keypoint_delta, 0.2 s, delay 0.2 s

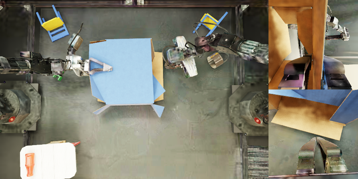R 120 814 174, -61 77 -20, -32 -1 95, 0. L -94 705 144, 100 0 1, 0 -100 1, 3. Camera 848, -1 99 10, 100 1 0

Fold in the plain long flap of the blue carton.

R510521498488492507490492508 L500500500500504500500496500
